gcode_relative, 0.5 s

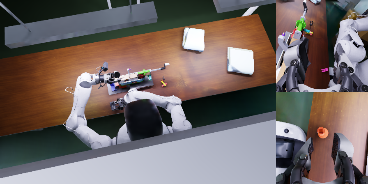R 292 174 80, -10 71 -70, 99 15 1, 36. L 463 83 305, -6 -99 -12, -87 0 49, 49. Camera 63 16 1425, 23 -4 -97, -20 -98 -1

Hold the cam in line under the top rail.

T1 G91 G1 X-5.3 Y25.2 Z-26.3 A-0.1 B0.2 C0.1 S33.1
T2 G91 G1 X0.0 Y0.0 Z0.0 A0.0 B0.0 C0.0 S49.0
